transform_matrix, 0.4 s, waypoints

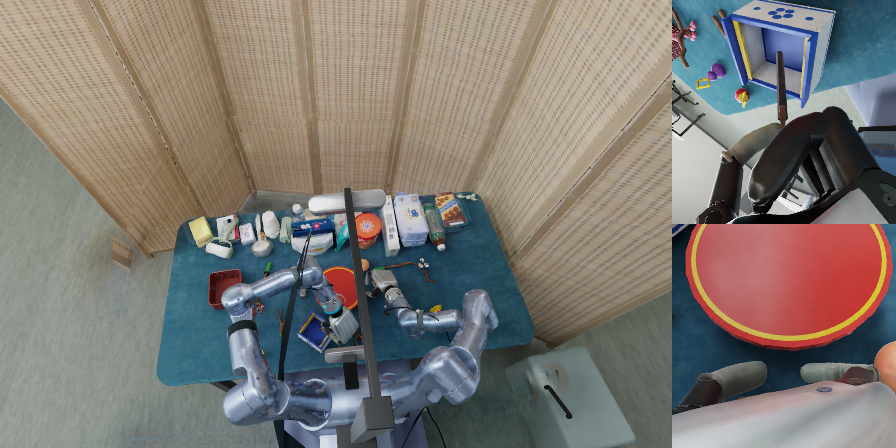R 403 -111 48, 1 64 -77, 100 -1 0, 26, tips -9 93 118, -23 121 144, -32 80 99, -43 85 79, -59 88 69. L 212 52 153, -12 65 -75, -58 -66 -47, 3, tips 11 97 110, 34 111 139, 27 81 76, 46 85 70, 60 86 57. Camera -117 35 1324, 54 -3 -84, -8 -100 -2
right matrix: 0.006 1.000 0.011 0.403 0.766 -0.012 0.643 -0.111 0.643 0.005 -0.766 0.048; gripper: 0.026; thumb: -0.009 0.093 0.118; index: -0.023 0.121 0.144; middle: -0.032 0.080 0.099; ring: -0.043 0.085 0.079; little: -0.059 0.088 0.069
left matrix: 0.806 -0.578 -0.124 0.212 -0.377 -0.664 0.646 0.052 -0.456 -0.474 -0.753 0.153; gripper: 0.003; thumb: 0.011 0.097 0.110; index: 0.034 0.111 0.139; middle: 0.027 0.081 0.076; ring: 0.046 0.085 0.070; little: 0.060 0.086 0.057

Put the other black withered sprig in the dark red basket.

right matrix: 0.006 1.000 0.010 0.403 0.766 -0.011 0.643 -0.111 0.643 0.004 -0.766 0.048; gripper: 0.025; thumb: -0.009 0.092 0.118; index: -0.023 0.122 0.144
left matrix: 0.959 -0.249 -0.135 0.267 -0.160 -0.869 0.468 0.148 -0.234 -0.427 -0.874 0.235; gripper: 0.000
